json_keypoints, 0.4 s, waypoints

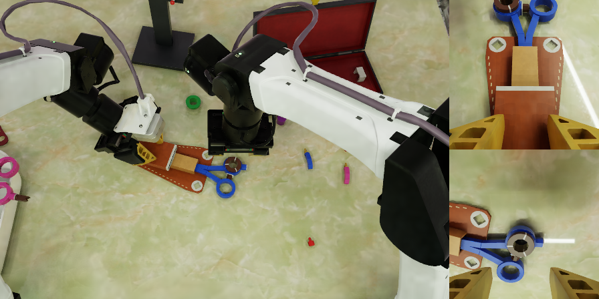R 294 -45 75, 2 1 -100, 0 -100 -1, 44. L 312 106 45, -23 -67 -71, -95 30 2, 33. Camera 2 3 707, 42 -4 -91, -2 -100 4
{"right": {"points": [292.5, -46.0, 194.8, 294.3, -13.5, 75.0, 294.5, -77.4, 74.7]}, "left": {"points": [339.7, 185.4, 130.1, 287.4, 113.5, 45.3, 337.5, 97.5, 44.3]}}

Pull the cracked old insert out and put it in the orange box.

{"right": {"points": [291.7, -46.8, 189.7, 291.1, -15.7, 69.3, 291.3, -80.8, 70.1]}, "left": {"points": [341.1, 185.3, 131.7, 289.9, 113.3, 46.5, 339.3, 97.6, 45.9]}}
